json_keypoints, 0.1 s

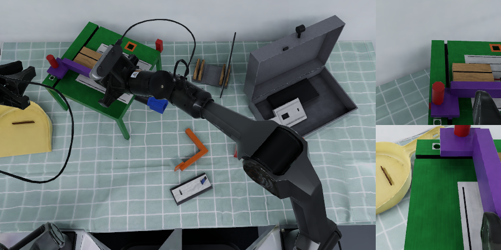R 391 195 191, 38 78 -50, 90 -44 0, 14. L 336 317 310, 82 -40 -41, -44 -90 2, 25. Camera 0 2 847, 37 -3 -93, -1 -100 3
{"right": {"points": [345.1, 101.4, 249.9, 375.7, 202.5, 190.5, 406.2, 187.6, 190.5]}, "left": {"points": [237.5, 365.3, 359.4, 325.8, 296.6, 310.3, 345.3, 337.0, 309.6]}}

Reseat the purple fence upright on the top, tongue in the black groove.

{"right": {"points": [345.2, 101.5, 246.3, 381.9, 199.5, 186.6, 399.9, 190.7, 186.7]}, "left": {"points": [237.6, 365.3, 359.5, 326.0, 296.9, 310.4, 345.3, 336.8, 309.7]}}
